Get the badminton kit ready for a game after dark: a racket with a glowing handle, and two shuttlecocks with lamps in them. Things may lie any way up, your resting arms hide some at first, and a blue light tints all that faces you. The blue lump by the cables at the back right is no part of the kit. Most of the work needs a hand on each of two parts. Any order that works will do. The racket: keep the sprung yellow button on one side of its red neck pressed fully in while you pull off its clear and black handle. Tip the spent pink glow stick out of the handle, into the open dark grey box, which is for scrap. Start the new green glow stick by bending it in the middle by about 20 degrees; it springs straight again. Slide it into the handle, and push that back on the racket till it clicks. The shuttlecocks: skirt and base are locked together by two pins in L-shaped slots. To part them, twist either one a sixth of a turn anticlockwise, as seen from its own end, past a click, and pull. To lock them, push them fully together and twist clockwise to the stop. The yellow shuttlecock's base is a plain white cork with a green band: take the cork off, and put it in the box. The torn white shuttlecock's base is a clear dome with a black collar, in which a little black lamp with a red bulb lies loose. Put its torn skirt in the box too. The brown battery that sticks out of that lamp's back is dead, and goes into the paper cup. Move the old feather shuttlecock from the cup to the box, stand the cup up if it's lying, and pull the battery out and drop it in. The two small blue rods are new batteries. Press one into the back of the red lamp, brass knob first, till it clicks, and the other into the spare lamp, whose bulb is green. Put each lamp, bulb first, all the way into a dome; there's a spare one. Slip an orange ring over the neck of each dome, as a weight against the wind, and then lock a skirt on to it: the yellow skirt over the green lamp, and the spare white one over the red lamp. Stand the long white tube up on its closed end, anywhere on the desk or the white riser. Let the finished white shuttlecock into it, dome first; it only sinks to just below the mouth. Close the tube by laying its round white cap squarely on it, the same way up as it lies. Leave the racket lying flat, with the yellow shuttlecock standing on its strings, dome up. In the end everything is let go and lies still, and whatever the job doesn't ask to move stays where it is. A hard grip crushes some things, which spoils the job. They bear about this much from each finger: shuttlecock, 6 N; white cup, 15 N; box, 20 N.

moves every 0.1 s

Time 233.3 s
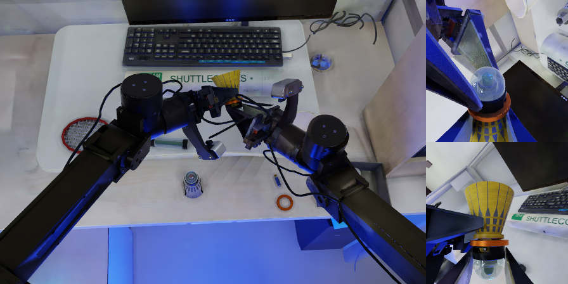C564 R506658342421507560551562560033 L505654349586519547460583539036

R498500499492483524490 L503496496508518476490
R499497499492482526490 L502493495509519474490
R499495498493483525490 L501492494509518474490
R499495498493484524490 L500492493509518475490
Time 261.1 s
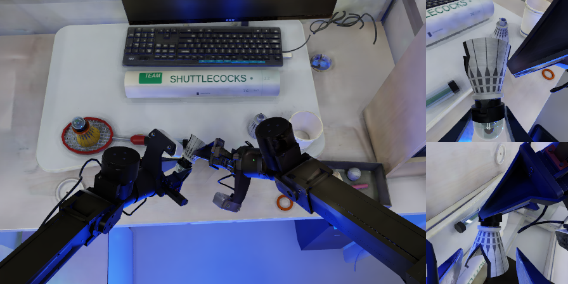C564 R491685329418548530447415492055 L482693326564555554572484432033

L501498500
hold
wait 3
R495504502499500501500
R490507504497499503500
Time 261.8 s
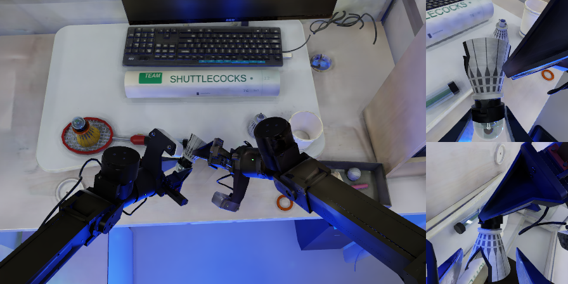C564 R490685329418548530448415492055 L482693327564555554571484432033

R486509505496499503500
R485508505496499503500
R487506504498499502500
R490504504
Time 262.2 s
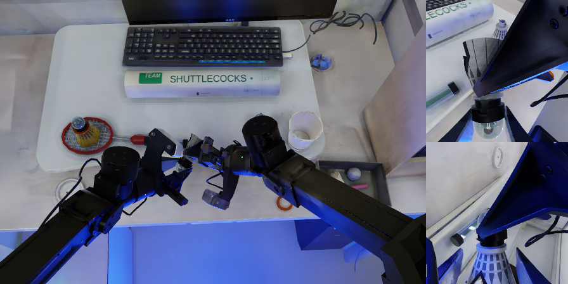C564 R484690331416547526450413496055 L482693327564554554571484432033

R495502502
R498500501
hold
hold
hold
hold
R501500501
R502499501
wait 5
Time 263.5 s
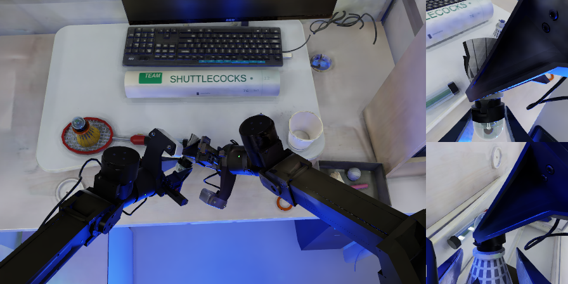C564 R483690331415547526451413496055 L482693327564554554571484432033

hold
hold
R500500500500500500460
R500500500500500500460
